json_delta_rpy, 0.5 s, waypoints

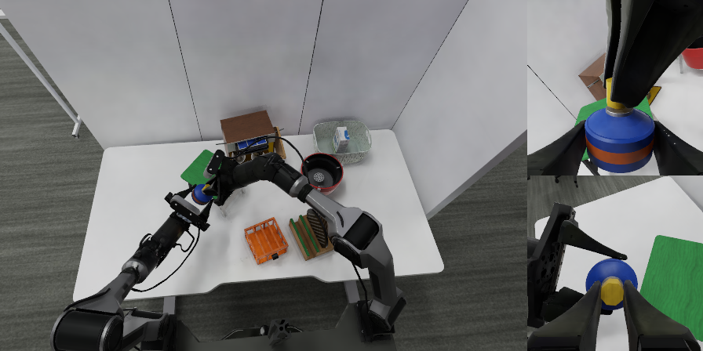R 331 148 257, 14 75 -65, 95 -28 -12, 19. L 329 177 216, 83 -48 -27, -55 -72 -43, 58. Camera -97 25 1035, 51 -4 -86, -6 -100 0

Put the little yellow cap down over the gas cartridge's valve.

{"right": {"position": {"x": 0.6, "y": 2.1, "z": -1.9}, "rotation": {"roll": -0.7, "pitch": 0.3, "yaw": -0.2}, "grip": 0.32}, "left": {"position": {"x": -0.5, "y": -0.6, "z": 1.6}, "grip": 0.17}}
